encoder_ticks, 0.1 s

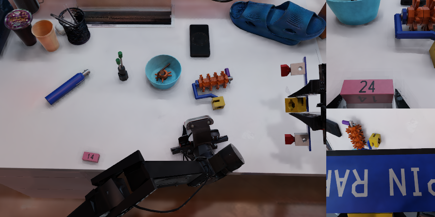R joints -16 90 91 -72 -38 67, 353 -275 231, 36 53 -77, -87 -10 -48, 34. L joints -62 140 90 -9 -67 -55, 385 -53 8, 89 27 -37, 28 -96 -1, 46. Camera 17 -3 843, 46 5 -89, 5 -100 -3
1871,3073,3079,1223,1614,2810,34,1348,3644,3076,1949,1289,1419,46

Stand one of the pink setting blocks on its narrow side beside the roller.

1871,3073,3079,1223,1614,2810,23,1346,3643,3077,1954,1279,1417,36
